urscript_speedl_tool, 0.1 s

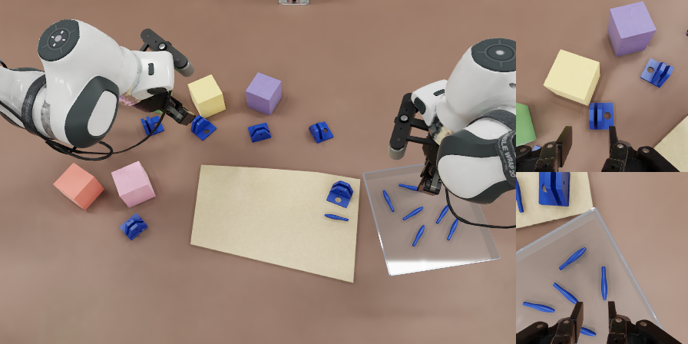R 287 810 398, 0 100 -2, 35 2 93, 28. L -201 784 559, 29 91 28, 71 -1 -71, 41. Camera 876, -5 88 47, 100 5 0

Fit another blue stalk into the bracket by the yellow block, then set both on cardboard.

speedl(in_tool([0.000, 0.000, 0.000, 0.00, 0.00, 0.00]), a=5) # right
rq_move(172) # right
speedl(in_tool([0.000, 0.000, 0.000, 0.00, 0.00, 0.00]), a=5) # left
rq_move(137) # left
